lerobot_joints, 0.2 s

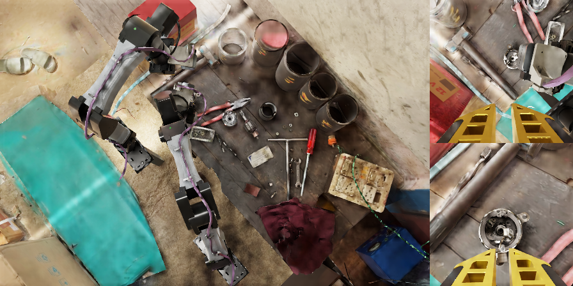R joints 68 127 97 -26 20 28, 255 229 72, 51 36 -78, 56 -83 -1, 8. L joints 15 90 97 -91 13 60, 280 298 243, 17 -19 -97, -72 -69 1, 11. Camera 133 -74 1301, 8 10 -99, 76 -65 0
{"right_j1.pos": 68.4, "right_j2.pos": 126.8, "right_j3.pos": 96.9, "right_j4.pos": -26.2, "right_j5.pos": 20.4, "right_j6.pos": 28.1, "right_grip.pos": 9, "left_j1.pos": 15.0, "left_j2.pos": 89.8, "left_j3.pos": 97.4, "left_j4.pos": -91.0, "left_j5.pos": 12.9, "left_j6.pos": 60.2, "left_grip.pos": 12}

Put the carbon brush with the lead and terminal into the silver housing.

{"right_j1.pos": 68.7, "right_j2.pos": 129.9, "right_j3.pos": 101.0, "right_j4.pos": -28.5, "right_j5.pos": 22.4, "right_j6.pos": 29.2, "right_grip.pos": 0, "left_j1.pos": 15.0, "left_j2.pos": 89.8, "left_j3.pos": 97.4, "left_j4.pos": -91.0, "left_j5.pos": 12.9, "left_j6.pos": 60.2, "left_grip.pos": 11}
